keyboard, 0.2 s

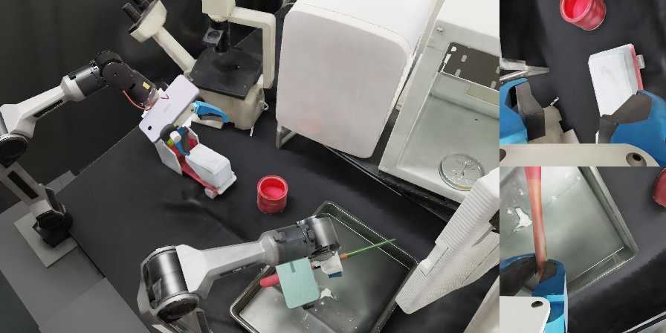R 188 999 476, 17 93 33, -29 -27 92, 12. L -111 947 793, 58 81 2, -67 50 -55, 110. Camera 1124, 0 80 59, 100 0 0

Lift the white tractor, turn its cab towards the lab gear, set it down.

R> d1 f13 s5 k2 j2 x12 L> a5 f11 s4 k3 q3 j1
